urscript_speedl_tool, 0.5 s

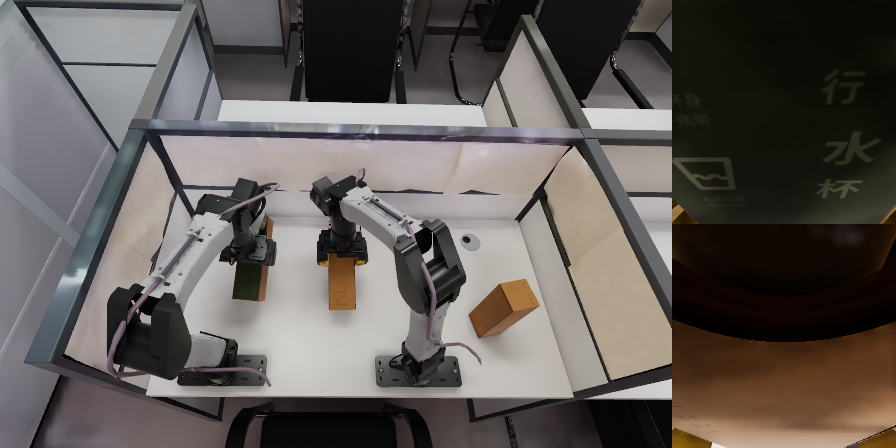R 35 825 416, 0 99 -14, 100 0 3, 66. L -183 792 406, 2 99 13, 100 -1 -9, 66. Camera 931, 2 84 54, 100 -3 0

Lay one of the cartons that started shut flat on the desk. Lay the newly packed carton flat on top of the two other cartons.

speedl(in_tool([-0.020, -0.071, 0.048, -0.03, -0.36, 0.03]), a=5) # right
rq_move(85) # right
speedl(in_tool([-0.027, -0.041, -0.011, 0.03, -0.36, -0.09]), a=5) # left
rq_move(87) # left
